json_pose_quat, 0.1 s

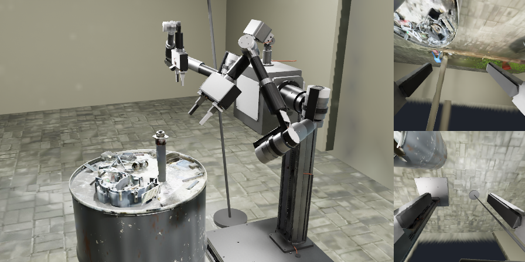R 280 -433 303, -1 -2 -100, 0 -100 2, 82. L 477 376 373, 69 -1 -72, -9 99 -10, 82. Camera 953 1677 824, -32 -88 -34, -94 34 0
{"right": {"position": [0.280, -0.433, 0.303], "rotation": [0.011, 1.000, -0.001, -0.007], "gripper": 0.082}, "left": {"position": [0.477, 0.376, 0.373], "rotation": [0.373, -0.062, 0.926, -0.028], "gripper": 0.082}}

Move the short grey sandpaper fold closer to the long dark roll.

{"right": {"position": [0.279, -0.433, 0.303]}, "left": {"position": [0.492, 0.332, 0.296], "rotation": [0.279, -0.136, 0.949, -0.049]}}
